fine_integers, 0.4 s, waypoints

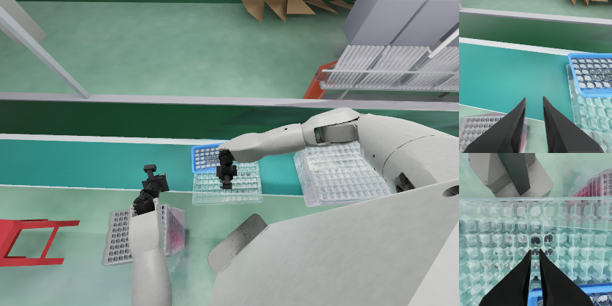R 392 -131 62, -27 20 -94, 59 81 0, 14. L 592 118 144, 65 -39 -65, -52 -86 0, 29. Base. Head -38 63. Camera 185 10 900, 35 -27 -89, -62 -78 -1
39231,-13120,6189,-8692,-26760,-1496,1352,59229,11777,14350,25653,-7126,11881,2866,0,0,0,-6604,11013

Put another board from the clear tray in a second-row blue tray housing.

37906,-12232,2830,-8655,-26764,-1516,1260,59234,11797,14330,25661,-7126,11880,3012,-12,1,-6,-6604,11029
